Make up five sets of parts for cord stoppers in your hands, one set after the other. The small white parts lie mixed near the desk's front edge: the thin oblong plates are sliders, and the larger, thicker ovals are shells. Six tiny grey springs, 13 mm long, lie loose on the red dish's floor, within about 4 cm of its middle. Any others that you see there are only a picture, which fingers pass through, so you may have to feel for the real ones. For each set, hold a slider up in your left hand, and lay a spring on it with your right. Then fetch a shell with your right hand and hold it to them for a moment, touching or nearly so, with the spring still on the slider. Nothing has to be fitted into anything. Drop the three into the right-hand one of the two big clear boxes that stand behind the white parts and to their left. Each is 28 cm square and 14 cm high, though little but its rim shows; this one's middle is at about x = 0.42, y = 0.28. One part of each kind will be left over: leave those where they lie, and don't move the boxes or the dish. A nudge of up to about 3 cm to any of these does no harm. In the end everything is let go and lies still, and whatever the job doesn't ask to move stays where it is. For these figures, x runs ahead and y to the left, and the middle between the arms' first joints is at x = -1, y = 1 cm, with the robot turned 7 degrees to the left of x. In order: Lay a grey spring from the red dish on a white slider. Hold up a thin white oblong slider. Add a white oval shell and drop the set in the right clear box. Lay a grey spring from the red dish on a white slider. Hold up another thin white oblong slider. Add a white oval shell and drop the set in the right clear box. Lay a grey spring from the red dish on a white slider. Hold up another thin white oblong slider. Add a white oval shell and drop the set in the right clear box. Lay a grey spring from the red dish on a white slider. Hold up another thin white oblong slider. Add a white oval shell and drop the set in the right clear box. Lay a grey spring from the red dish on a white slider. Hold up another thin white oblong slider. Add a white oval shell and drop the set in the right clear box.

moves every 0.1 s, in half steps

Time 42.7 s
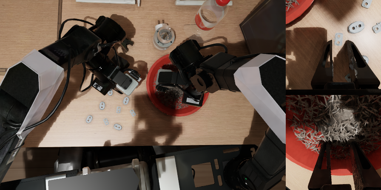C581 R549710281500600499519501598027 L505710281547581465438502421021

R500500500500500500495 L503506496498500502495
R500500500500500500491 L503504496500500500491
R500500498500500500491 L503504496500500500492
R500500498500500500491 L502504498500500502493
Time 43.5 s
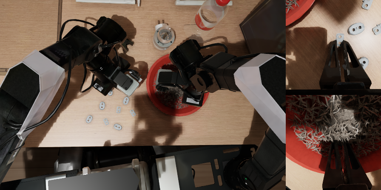C581 R548709281500600499519501598007 L506710281547581465438502421008

R500500500502500500495 L500504498500500500506
L500504498
hold
hold
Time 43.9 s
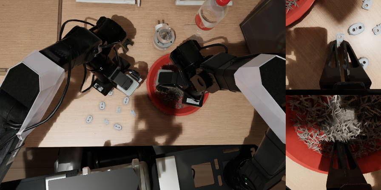C581 R548710281500600499519501598001 L506710281547581465438502421008

hold
R500492502 L500490498
R500484502 L500478498
R500486502 L500480500
R497488504 L501484504
R497492504 L501488504
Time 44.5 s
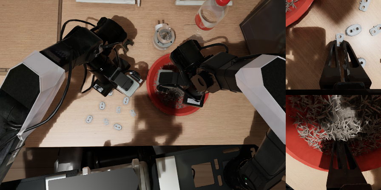C581 R549709281501600498519501598001 L506709280546581464438500421008

R497492504 L501488504
R497492504 L501488504
R498494502 L501488504
R498496502 L500490502
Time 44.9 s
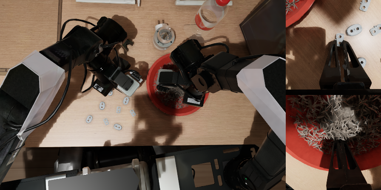C581 R549708281500600499519501598001 L506709280546581464438501421008

L500492502
L500496502
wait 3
L500504500
L500510500
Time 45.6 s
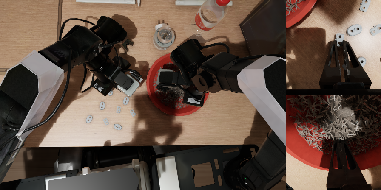C581 R549708281500600499519501598001 L506708281547581465438501421008

L500514500
L500514500
L498510498498502502514
L498508498498502502514
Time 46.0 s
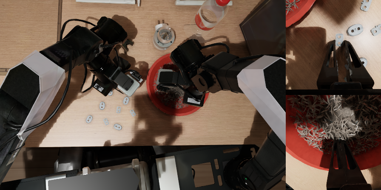C581 R549708281500600499519501598001 L506709281546581464438501421016

L500506500500500500509
hold
hold
hold
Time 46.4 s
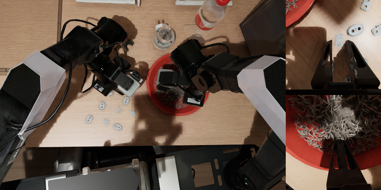C581 R549708281500600499519501598001 L506710280546581464438501421021

hold
L493486505
L487470510
L493480509
L501496506
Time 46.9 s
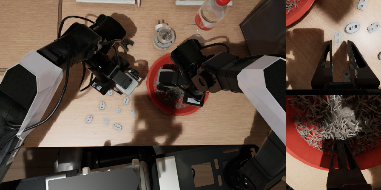C581 R549708281500600499519501598001 L505707281546581464438501422021

L502506500
L500504498
hold
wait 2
L504508497
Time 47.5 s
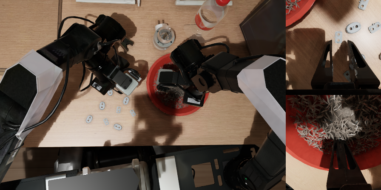C581 R549708281500600499519501598001 L505707281546581465438501422021

L509514493
L510516489
L508516489
L505510491
